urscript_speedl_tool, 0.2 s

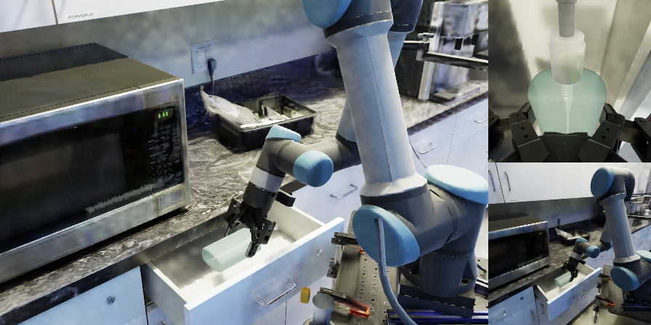R -12 716 937, -37 87 -33, 65 -1 -76, 70. Camera 866, 0 46 89, 100 0 0

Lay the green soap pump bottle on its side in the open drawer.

speedl(in_tool([0.026, -0.006, 0.050, 0.00, 0.00, 0.00]), a=5)
rq_move(163)
